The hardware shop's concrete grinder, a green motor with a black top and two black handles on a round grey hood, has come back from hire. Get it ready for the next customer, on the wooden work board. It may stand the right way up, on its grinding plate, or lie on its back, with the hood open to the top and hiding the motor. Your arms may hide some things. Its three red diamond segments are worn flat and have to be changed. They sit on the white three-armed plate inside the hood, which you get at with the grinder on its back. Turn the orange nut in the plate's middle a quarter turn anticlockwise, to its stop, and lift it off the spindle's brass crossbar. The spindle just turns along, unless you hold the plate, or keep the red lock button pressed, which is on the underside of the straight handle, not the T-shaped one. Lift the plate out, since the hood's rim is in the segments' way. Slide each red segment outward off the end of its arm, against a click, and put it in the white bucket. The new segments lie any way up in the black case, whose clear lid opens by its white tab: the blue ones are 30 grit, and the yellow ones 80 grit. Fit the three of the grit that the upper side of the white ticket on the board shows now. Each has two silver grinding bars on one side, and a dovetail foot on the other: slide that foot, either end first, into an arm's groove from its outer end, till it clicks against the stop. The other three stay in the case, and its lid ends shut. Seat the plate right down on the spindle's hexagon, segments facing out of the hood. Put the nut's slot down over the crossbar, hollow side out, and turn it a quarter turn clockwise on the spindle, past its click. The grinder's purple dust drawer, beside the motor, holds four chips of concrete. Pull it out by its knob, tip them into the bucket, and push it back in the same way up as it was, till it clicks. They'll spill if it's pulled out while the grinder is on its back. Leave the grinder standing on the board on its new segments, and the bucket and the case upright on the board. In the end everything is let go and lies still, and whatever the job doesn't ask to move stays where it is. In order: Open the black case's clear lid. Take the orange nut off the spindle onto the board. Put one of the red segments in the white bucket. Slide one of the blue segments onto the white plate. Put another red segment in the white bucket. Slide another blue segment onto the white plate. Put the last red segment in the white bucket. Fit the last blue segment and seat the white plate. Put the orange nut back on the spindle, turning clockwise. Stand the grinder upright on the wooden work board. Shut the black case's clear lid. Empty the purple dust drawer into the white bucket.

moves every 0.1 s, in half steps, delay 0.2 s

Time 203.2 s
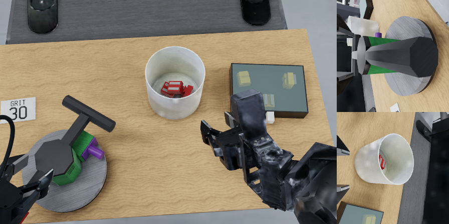C567 R522692325466564569591506540045e594647225 L440685301541559569414500551053e367591230

R455502487504486502500 L516498523
R455500489506486502500 L510498523496500504500
R443500486508482503500 L512502525494498506500
R430502477508478505500 L520496534496502506500
R455502489506488502500e486508503 L512498521
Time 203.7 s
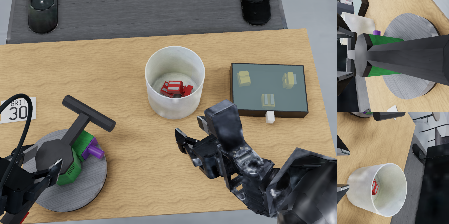C567 R508691321452558566583506555045e593647227 L443686306539565566414501550053e369591238

R455504489506486502500e484510505 L510498523498500504500
R441506484508480505500 L512504525494498504500
R429508479508478505500 L518500533494500504500
R455506487504488502500 L510498523
R457512489506488502500 L509498519498502504500
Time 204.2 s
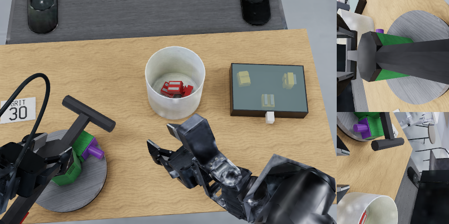C567 R493692316440552561573505568045e590649229 L447686312537569562414501550053e372590246

R445520486508482503500 L509502519496500504500
R437526479506478504500 L512498525498500504500
R459516489506486502500 L509500517
R470516494504490500500 L505498510
R468516494504490502500 L503500508498500500500
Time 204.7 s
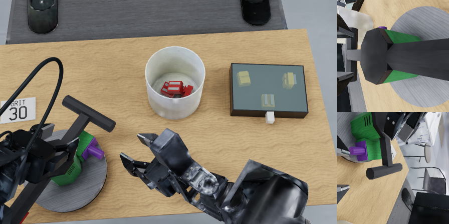C567 R480695312430547554562503579045e586651233 L450686316535573559414500550053e375589253

R470518494504490502500 L503500508
R476516494504492500500 L503498508
R480512497504494500500 L504498506498500502500
R482510497504494502500 L504500504
R486510499 L503498508
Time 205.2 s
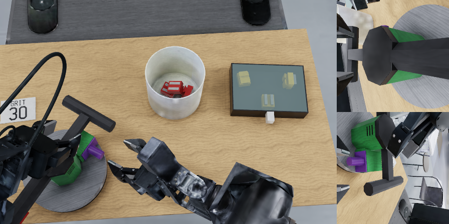C567 R474699310425544549555501583045e582652235 L450687318534574558414501550053e376588255

R488508499502496500500 L502500506
R486506499502494500500 L502498504
R486508499 L502498504
R492504501
R496502502
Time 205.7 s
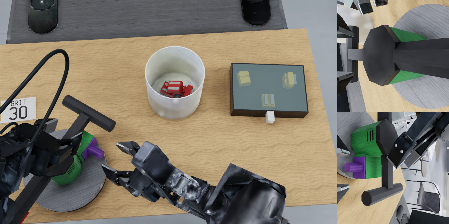C567 R470701309422543546552501586045e581652236 L451687318534574558414500550053e376588256

hold
hold
hold
hold
hold
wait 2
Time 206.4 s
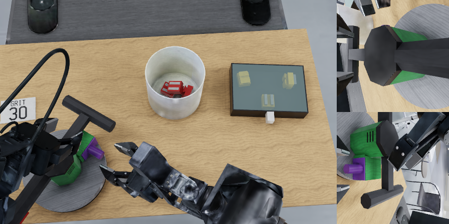C567 R470701309422542546551500586045e579653236 L451686319534574558414500550053e377588256

R479518510502498500500 L504512506
R458538521 L505522510
R469530514 L504518506
R481514511 L504516504
R481508513 L505520508
R477506512 L506520506
R479504512 L504518502
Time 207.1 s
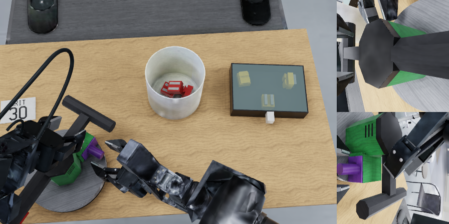C567 R463706312422542546551499586045e572654239 L452690321534574558414500550053e379590259

R487502509 L504514502
R492500503 L504514502
L502510502
Re505496512 L502508500
R500502500498500500460e505496512 L502504500500500500460
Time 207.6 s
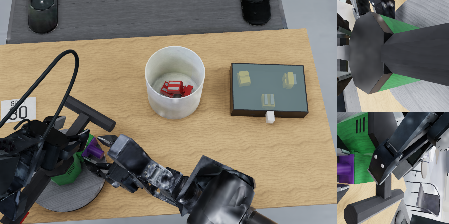C567 R459707315422542546551499586045e568655241 L453694323534574558414500550053e381592262

R502502502500500500460 L502502498500500500460
R502502500500500500468 L500502498500500500460
R502502500500500500483 L500502498500500500477
R502502500498500500483 L500502498500500500481
R502502498498500500483 L500502498500500500481
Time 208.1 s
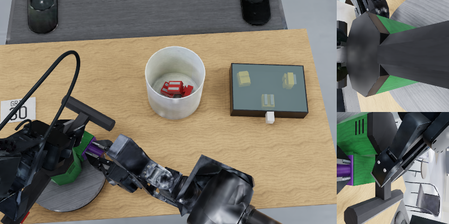C567 R459707315422542546551500586018e569654243 L453694323534574558414500550020e381592262

L498502498500500500481
R506502496
R513502493
R523502488
R529502484
R538502479
R540502475
R538502477
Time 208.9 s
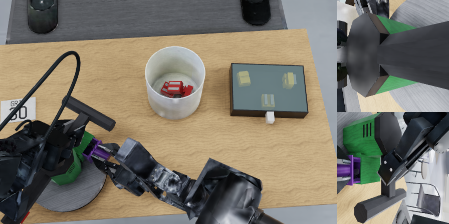C567 R463707312421542546550500586018e573654241 L453694323534574558414500551020e381593262

R523502486
R517502489
R519502489
R519502487
R517502487
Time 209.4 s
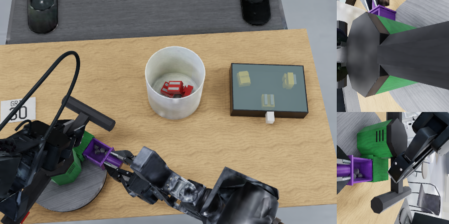C567 R470707309422542546550500586018e579653238 L453694323534574558414500550020e381593262

R515502489
R517502489
R517502489
R513502491
R506502494
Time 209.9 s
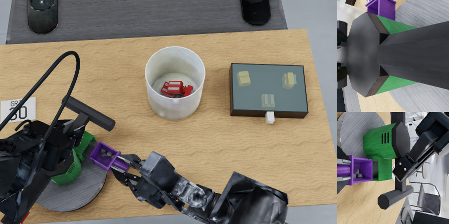C567 R473707307422542546550500586018e582652236 L453694323534574558414500550020e381593262

R502502496
R502502496
R502502498
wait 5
R508482495
R517462491
R537430493504502502490
R552410496506504506490
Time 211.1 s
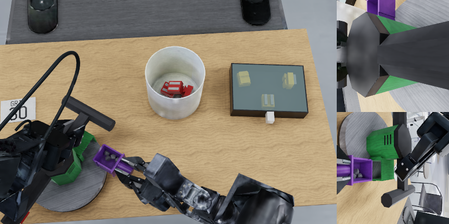C567 R476706305422543545551501586018e586650235 L453694323534574558414500550020e381593262

R566410499506506506490
R570414501506506506490
R571426513508506507490
R570434527507506509490
R561454539506506506490e533470488
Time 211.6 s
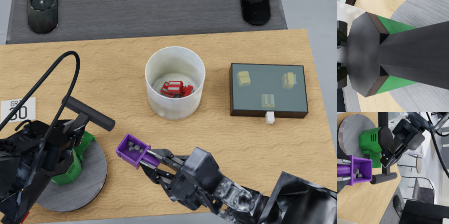C567 R491686305422538550554500584018e601641231 L453694323534574558414500550020e381593262

R555468548506506506490e519482491
R543476543506506506490
R542492549504506502490
R540496555504504504490
R545494566506506504490
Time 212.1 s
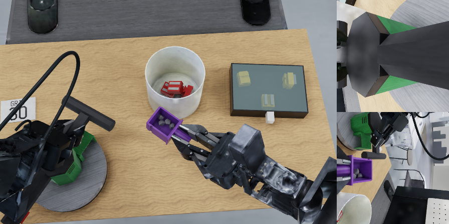C567 R505677314423532555558500581018e609635229 L453694323534574558414500550020e381593262

R541496571506506504490
R535496573506506506490
R529496568506506506490
R515500571506506504490
R501502574506506504490
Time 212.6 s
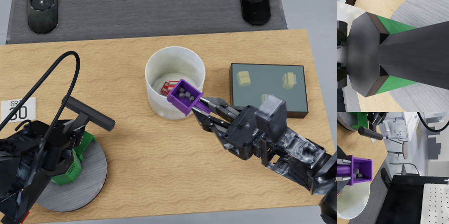C567 R515678329424528559561500579018e607636233 L453694323534574558414500550020e381593262

R493500570506506504490
R493498542
R490498533
R485500535502500504490
R485500535504502504490e467520516
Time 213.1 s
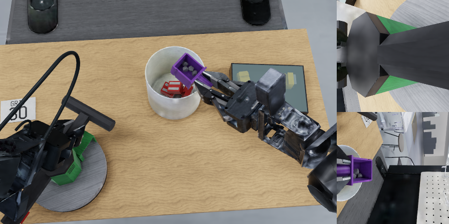C567 R515679343426524563564500576018e600641239 L453694323534574558414500550020e381593262

R488498529
R490498525
R494496524
R493498518502502502490
R493498516
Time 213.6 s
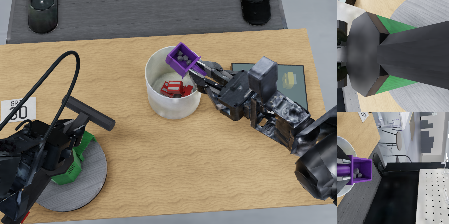C567 R513680349426522563565500576018e595644243 L453694323534574558414500550020e381593262

R491498515
R493496518
R493494512
R496494506
R496496502
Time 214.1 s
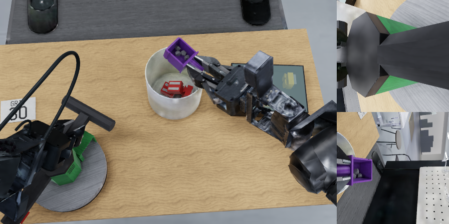C567 R512681353426522564566501575018e592645245 L453694323534574558414500550020e381593262

R496496502
R498496502
R500496504
hold
hold
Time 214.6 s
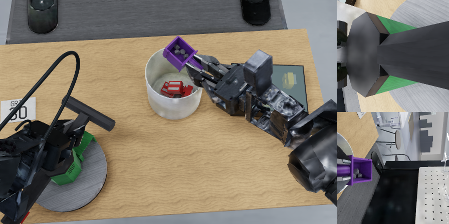C567 R511681353426522564566500575018e592645245 L453694323534574558414500550020e381593262

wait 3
R498498500536490471490
R498498500571480441490
R500504498579478430490
R502504500577478430490
R502502500577476430490
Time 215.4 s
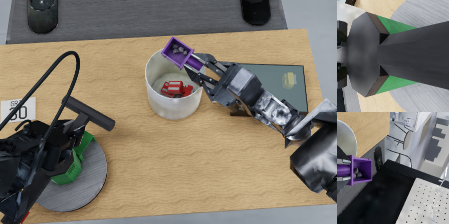C567 R511680353426520565553457573018e593643248 L453694323534574558414500550020e381593262

R502500500579476430490
R502500500579478432490
R498496500579478432490e513484511
R496494498579476432490
R498494500579476432490
